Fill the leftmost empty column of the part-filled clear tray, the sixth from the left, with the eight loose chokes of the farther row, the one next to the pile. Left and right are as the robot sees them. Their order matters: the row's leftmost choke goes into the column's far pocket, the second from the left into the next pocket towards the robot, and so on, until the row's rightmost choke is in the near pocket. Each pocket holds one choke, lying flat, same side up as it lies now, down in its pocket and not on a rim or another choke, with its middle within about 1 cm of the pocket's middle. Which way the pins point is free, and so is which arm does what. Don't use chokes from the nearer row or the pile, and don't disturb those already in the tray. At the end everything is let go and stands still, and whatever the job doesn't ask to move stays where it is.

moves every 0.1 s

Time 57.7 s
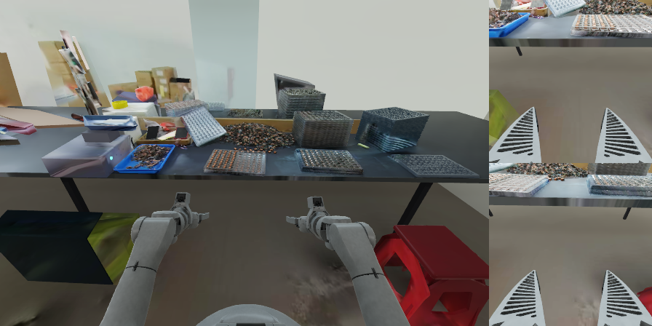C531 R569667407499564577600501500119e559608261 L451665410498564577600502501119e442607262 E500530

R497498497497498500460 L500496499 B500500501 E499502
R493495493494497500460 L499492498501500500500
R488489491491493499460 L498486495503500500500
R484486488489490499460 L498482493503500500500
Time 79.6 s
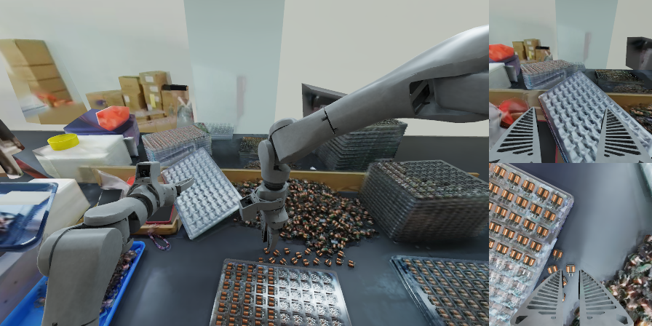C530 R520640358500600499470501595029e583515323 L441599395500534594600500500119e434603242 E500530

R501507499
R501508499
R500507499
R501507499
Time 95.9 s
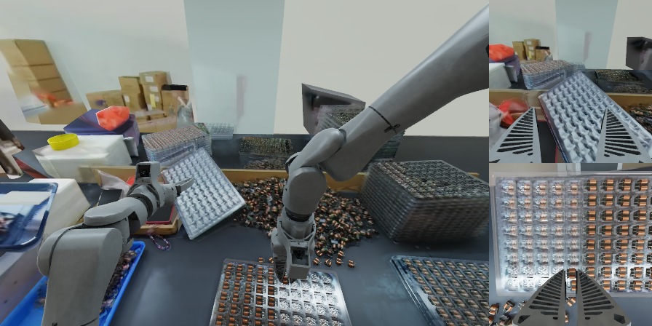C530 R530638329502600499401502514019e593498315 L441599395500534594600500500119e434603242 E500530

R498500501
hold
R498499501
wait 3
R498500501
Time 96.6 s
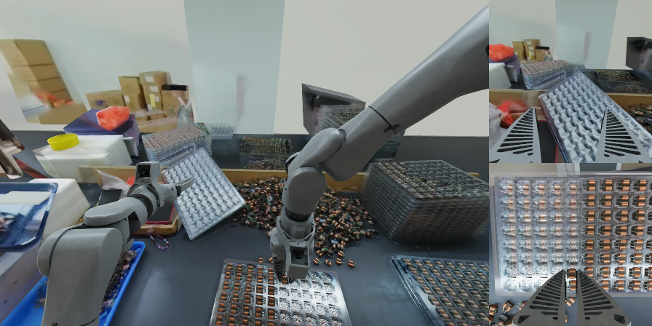C530 R530638330501600499401501514019e593498315 L441599395500534594600500500119e434603242 E500530

R497500502
R498501501
R499501500
R499502499
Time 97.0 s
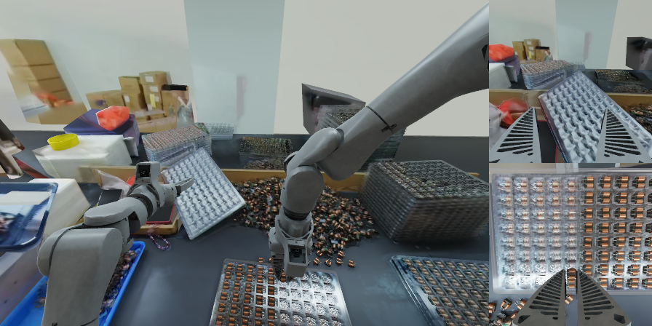C530 R529638331501600500401501514019e593498315 L441599395500534594600500500119e434603242 E500530

R499503498
R500504498
R500504499
R500504499
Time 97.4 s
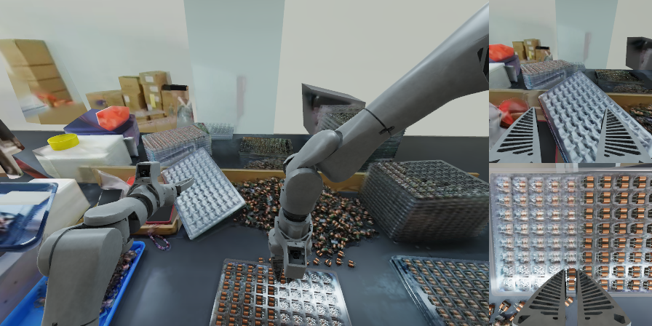C530 R529640330501600499401501514019e592499316 L441599395500534594600500500119e434603242 E500530

R500504499
R500502499
hold
hold
hold
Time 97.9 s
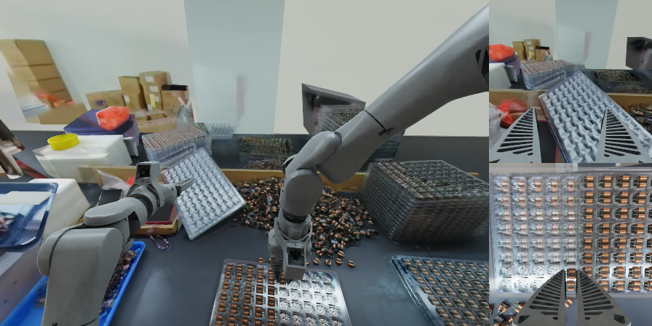C530 R529640330501600499401501514019e592499316 L441599395500534594600500500119e434603242 E500530

R501501500500500500511
R501501500500500500511
R501501500500500500507
hold
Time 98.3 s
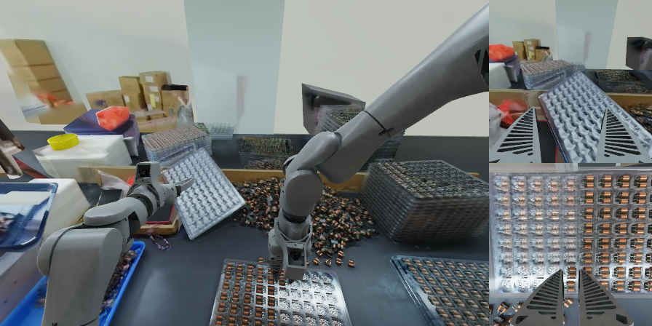C530 R529640330501600499401501514028e592499316 L441599395500534594600500500119e434603242 E500530

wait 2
R500495500
R500490500
R501489502500504500500
R501491505500508500500
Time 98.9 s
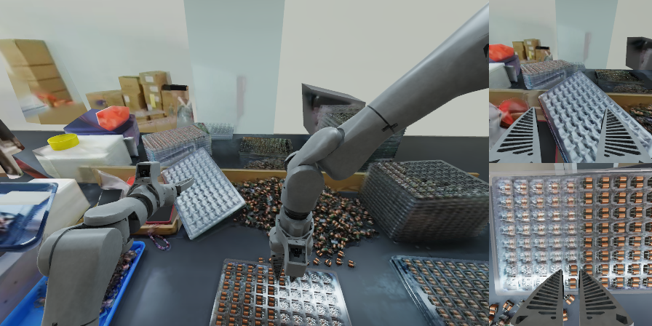C530 R530638331501600499402502518028e593498315 L441599395500534594600500500119e434603242 E500530

R501493510500513500500
R502494513500515501500
R502497515501517501500
R503498515500519500500
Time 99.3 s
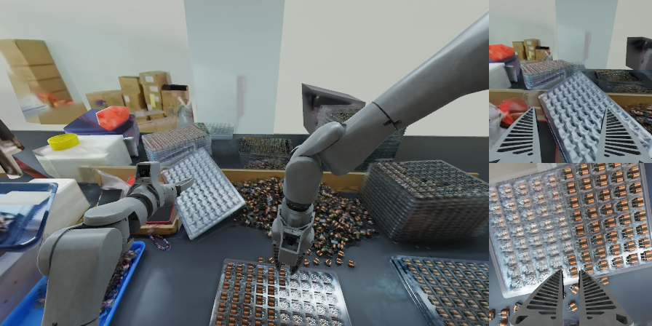C530 R531636336501600499408501540028e595499314 L441599395500534594600500500119e434603242 E500530

R503499515500520500500
R503500515500519500500
R504500515500519500500
R504499515500519500500e506513500
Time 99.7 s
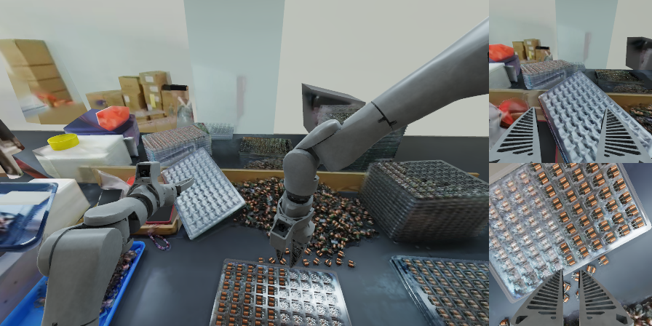C530 R532636342501600499423501563028e596502315 L441599395500534594600500500119e434603242 E500530

R503499514500519500500e506513501
R504501513499520501500
R504501514500520500500
R503500515500519500500
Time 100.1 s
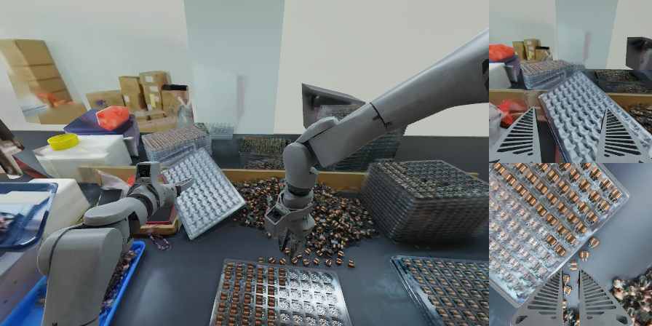C530 R534636348501600499443501582028e597506315 L441599395500534594600500500119e434603242 E500530

R503500514500519500500
R503500514500519501500
R504501514500519501500
R504501515500520500500
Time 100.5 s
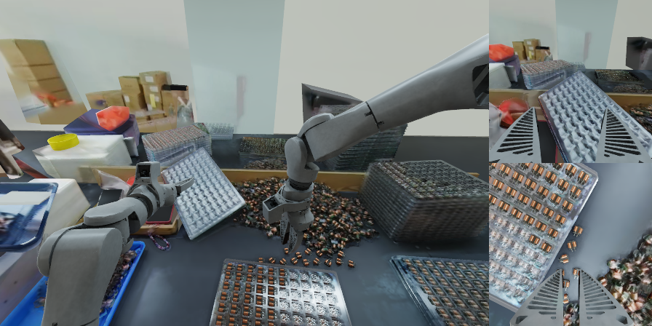C530 R536636354500600499468501595028e597510316 L441599395500534594600500500119e434603242 E500530

R504505512500517500500
R503509510500514500500
R500507504499508500500
R499507502499505500500e500513502
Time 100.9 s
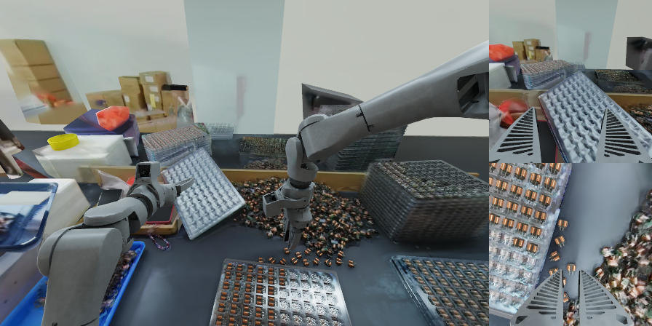C530 R537638358500600499484501599028e596514318 L441599395500534594600500500119e434603242 E500530

R498508502500504501500e501513501
R501508500499504501500
R500506500
R498505500
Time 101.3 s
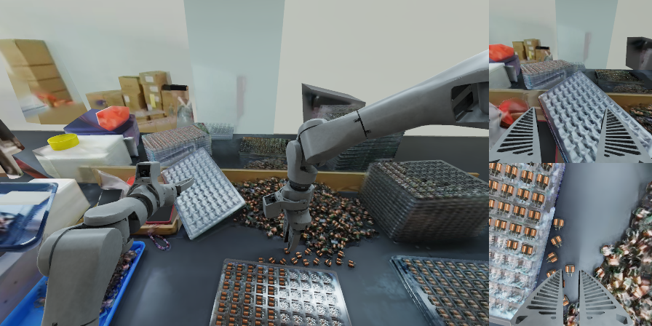C530 R538641359500600499488501599028e596517318 L441599395500534594600500500119e434603242 E500530

R497505499
R497505499
R497505499
R497505500
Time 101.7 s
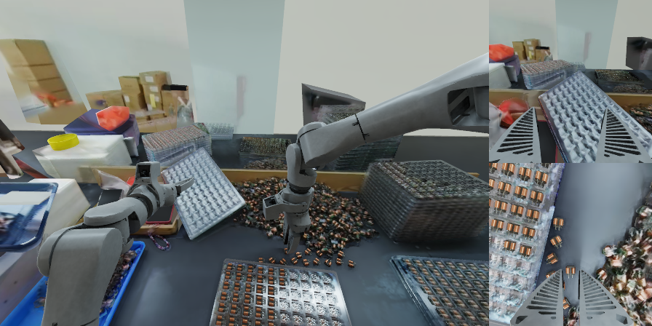C530 R538643358500600499489501599028e596519318 L441599395500534594600500500119e434603242 E500530

R497503500
R498501500
R498500500
R498500500
R498500500
R498500500
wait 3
R499500500
R500501500
R500502500500501500500
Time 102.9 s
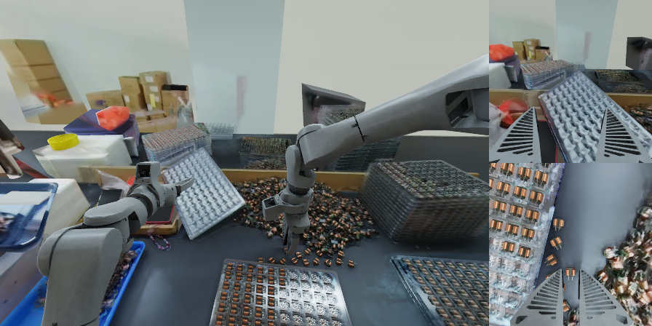C530 R537644358499600499488501599028e596519318 L441599395500534594600500500119e434603242 E500530

R500503499
R501504499
R501505499
R500504499
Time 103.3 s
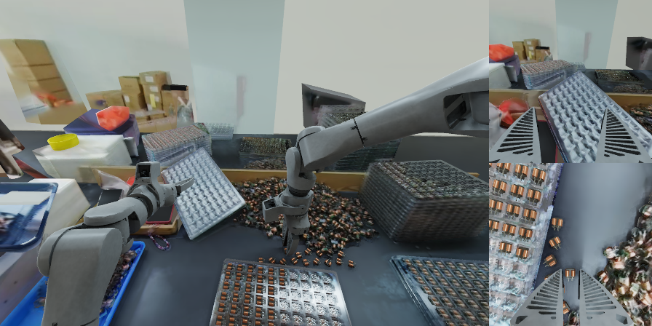C530 R537646358499600499489501599028e596520318 L441599395500534594600500500119e434603242 E500530

R500504499
R500503499
R500502499
R500501499500500500486
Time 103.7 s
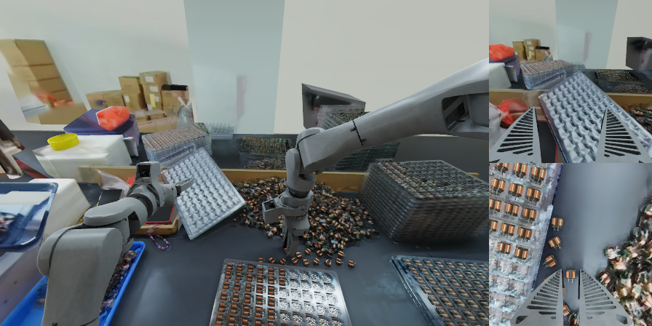C530 R537647358499600499489501599025e596521318 L441599395500534594600500500119e434603242 E500530

R500501499500500500486
R500501499500500499494
hold
hold
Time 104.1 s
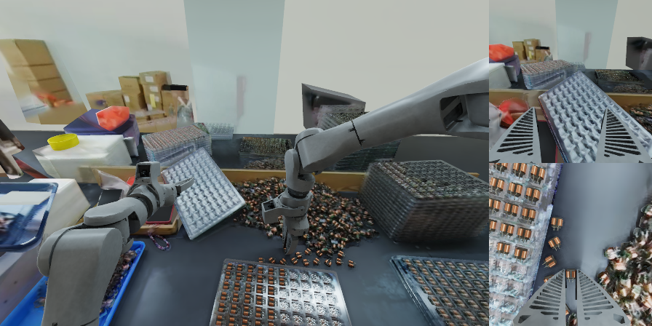C530 R537647358500600499489501599017e595521318 L441599395500534594600500500119e434603242 E500530

hold
R500493499
R500485499
R499476499
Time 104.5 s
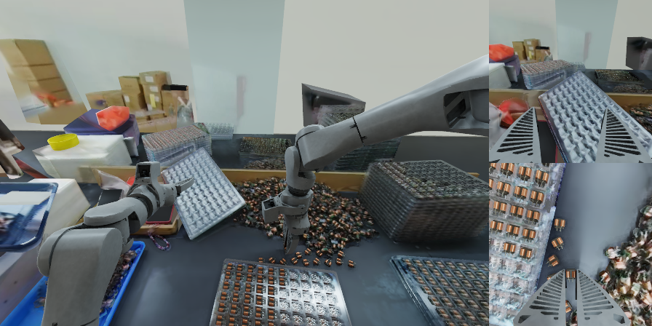C530 R537644357500600498489502599017e596519318 L441599395500534594600500500119e434603242 E500530

R498472497501501500500
R496475489501503500500
R495479482501505500500
R494487475501506500500
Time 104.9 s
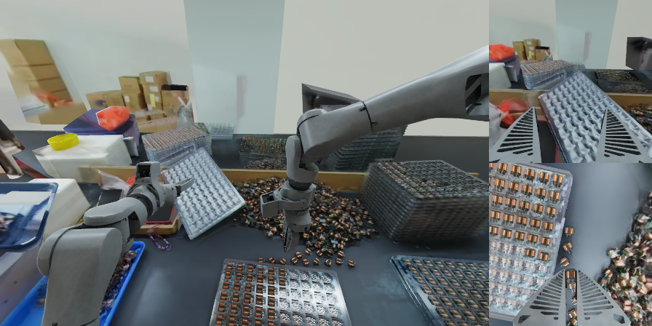C530 R534635351499600499495501600017e597515317 L441599395500534594600500500119e434603242 E500530

R494493470501506500500
R496498474500505499500
R496500473499505499500
R493500469500506500500
